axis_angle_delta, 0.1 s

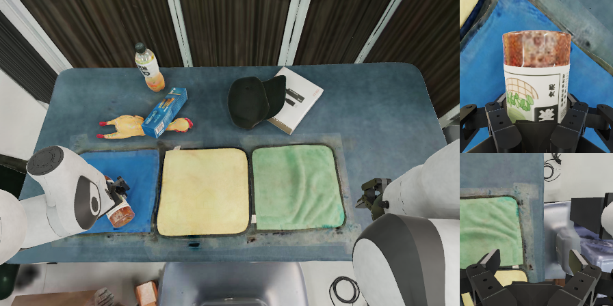R 323 -246 298, -5 2 -100, -100 1 5, 85. L 425 376 35, -1 2 -100, -65 76 2, 60. Camera 241 -10 832, 40 4 -91, 3 -100 -3

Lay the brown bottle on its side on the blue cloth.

left position: 0.9 0.0 -0.7; rotation: -0.89 -0.32 -0.34 1.6; gripper: 2.0
